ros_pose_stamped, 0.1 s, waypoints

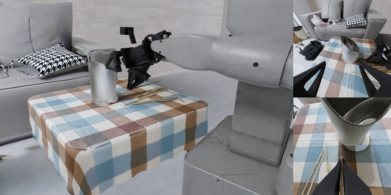R 532 109 50, 9 67 -74, 97 -23 -9, 5. L 450 259 188, 93 3 -37, 2 -100 -3, 89. Camera -115 792 329, 59 -74 -33, -78 -63 0
right_pose: {position: {x: 0.5316, y: 0.1087, z: 0.0505}, orientation: {x: -0.742, y: -0.563, z: -0.258, w: 0.256}}
right_gripper: {position: 0.0047}
left_pose: {position: {x: 0.4496, y: 0.2586, z: 0.1879}, orientation: {x: -0.827, y: -0.002, z: -0.561, w: 0.019}}
left_gripper: {position: 0.0892}

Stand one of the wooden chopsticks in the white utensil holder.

right_pose: {position: {x: 0.5322, y: 0.1083, z: 0.0541}, orientation: {x: -0.744, y: -0.561, z: -0.257, w: 0.256}}
right_gripper: {position: 0.0000}
